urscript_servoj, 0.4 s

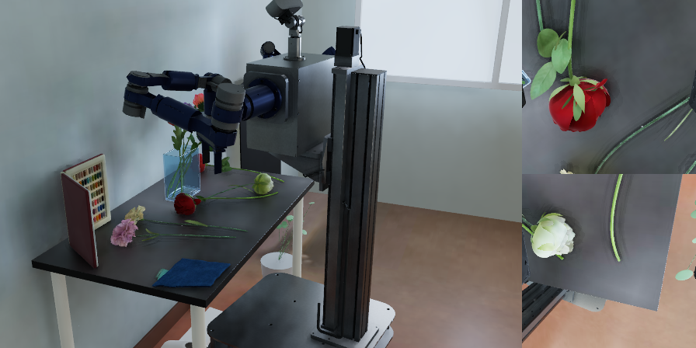R joints -50 37 78 -104 90 122 26, 402 -378 232, -10 31 -94, 17 -93 -33, 85. L joints -14 90 6 -109 -96 77 10, 340 65 185, 7 -8 -99, -88 47 -10, 85. Torso joints 507. Base. Camera -802 1590 844, 49 -80 -34, -85 -53 0
servoj([-0.8679, 0.6425, 1.3528, -1.8234, 1.5627, 2.1374, 0.4598]) # right
rq_move(2) # right
servoj([-0.2392, 1.5635, 0.1026, -1.9063, -1.6744, 1.3426, 0.1758]) # left
rq_move(2) # left
set_torso([0.507])
set_base([0.000, 0.000, 0.0000])

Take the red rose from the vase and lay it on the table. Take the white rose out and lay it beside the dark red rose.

rq_move(0) # right
servoj([-0.2494, 1.4979, 0.0872, -1.9673, -1.6845, 1.3563, 0.1798]) # left
rq_move(0) # left
set_base([0.000, 0.000, -0.0002])
